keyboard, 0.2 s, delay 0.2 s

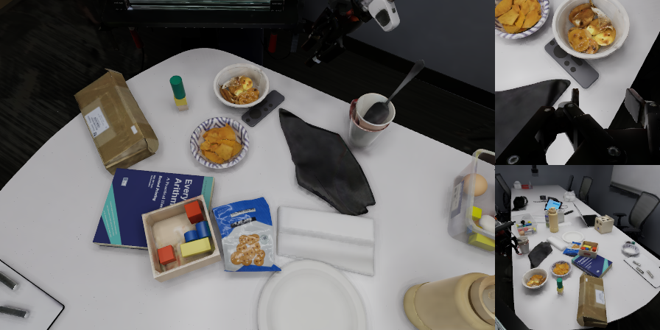R 145 582 599, -57 82 -8, -3 7 100, 56. Camera 732, -1 89 45, 100 1 0

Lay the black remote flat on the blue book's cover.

> a4 f10 w7 q8 j1
